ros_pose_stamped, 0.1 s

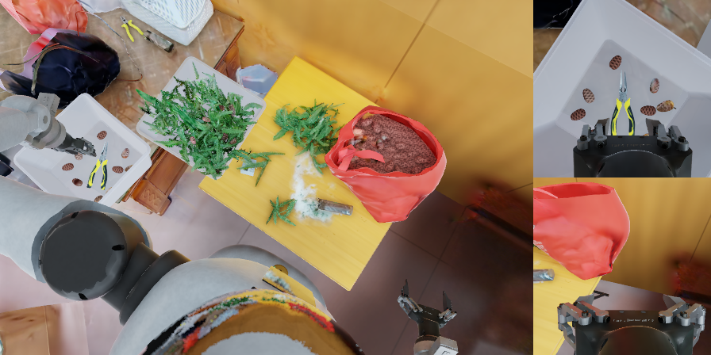R 301 -348 125, 78 20 -59, 26 -97 1, 102. L 100 680 138, 5 1 -100, 43 -90 1, 56. Camera 84 32 1234, 21 13 -97, 53 -85 0
right_pose: {position: {x: 0.3012, y: -0.3476, z: 0.1251}, orientation: {x: -0.883, y: -0.120, z: -0.450, w: 0.055}}
right_gripper: {position: 0.1018}
left_pose: {position: {x: 0.1002, y: 0.6796, z: 0.1384}, orientation: {x: 0.975, y: 0.220, z: 0.023, w: 0.000}}
left_gripper: {position: 0.0562}

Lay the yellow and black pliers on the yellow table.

left_pose: {position: {x: 0.0973, y: 0.6836, z: 0.1065}, orientation: {x: 0.975, y: 0.221, z: 0.011, w: -0.004}}
left_gripper: {position: 0.0558}
